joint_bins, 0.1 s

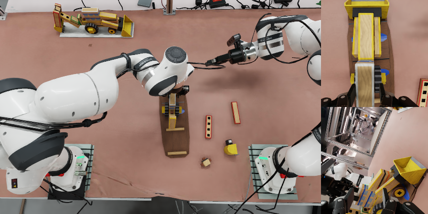R joints 10 31 -3 -119 82 92 -80, 475 -193 181, -22 97 -12, 35 -4 -94, 53. L joints -83 19 24 -111 -11 129 -52, 300 -12 175, 0 -2 -100, -2 -100 2, 44. Camera -49 27 1057, 31 3 -95, 0 -100 -3

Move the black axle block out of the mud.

128 128 128 128 128 128 128 151 128 126 129 130 130 124 127 128
